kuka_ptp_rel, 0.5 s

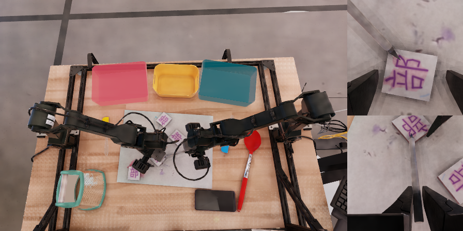R joints 8 101 54 -11 -2 -2, -58 -55 68, -10 54 -84, 98 17 0, 8. L joints -6 110 61 -22 10 25, -75 72 28, -21 -32 -92, -83 55 0, 69. Camera -220 -9 972, 33 1 -94, -3 -100 -2

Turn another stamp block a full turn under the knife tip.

R: PTP_REL {A1 0.00, A2 0.00, A3 0.05, A4 -0.01, A5 0.00, A6 0.02}
R: GRIP(0.0)
L: PTP_REL {A1 -10.05, A2 1.98, A3 3.75, A4 -4.99, A5 -22.32, A6 -60.64}
L: GRIP(69.6)
